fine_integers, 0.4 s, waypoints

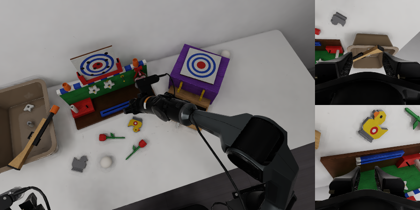R 441 -16 72, 51 35 -79, -20 94 28, 30. L 199 331 209, 61 12 -79, -17 99 2, 55. Camera 130 -7 767, 37 -11 -92, -30 -96 0
44133,-1627,7208,-1540,25333,4467,3007,19912,33081,20931,-2003,24685,1015,5535

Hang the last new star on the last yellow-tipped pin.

38749,-14011,8237,2512,29196,1190,3002,19921,33070,20922,-1992,24687,1022,5590
